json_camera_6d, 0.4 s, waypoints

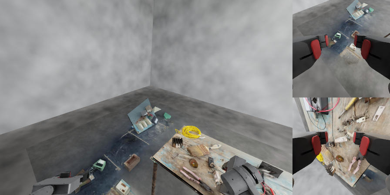R 482 509 796, 25 55 79, -51 77 -38, 106. L -463 521 857, -6 32 94, 100 5 5, 106. Base. Camera 824, 3 -92 -40
{"right": {"position": [0.482, 0.509, 0.796], "rotation": [0.820, 0.312, -0.479, -0.513, 0.771, -0.376], "gripper": 0.106}, "left": {"position": [-0.463, 0.521, 0.857], "rotation": [0.026, -0.945, 0.325, 0.998, 0.045, 0.050], "gripper": 0.106}, "base": [0.000, 0.000, 0.000]}

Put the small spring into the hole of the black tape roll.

{"right": {"position": [0.485, 0.511, 0.792], "rotation": [0.815, 0.308, -0.491, -0.518, 0.767, -0.379], "gripper": 0.106}, "left": {"position": [-0.463, 0.521, 0.857], "rotation": [0.028, -0.946, 0.324, 0.998, 0.046, 0.050], "gripper": 0.106}, "base": [0.000, 0.000, 0.000]}
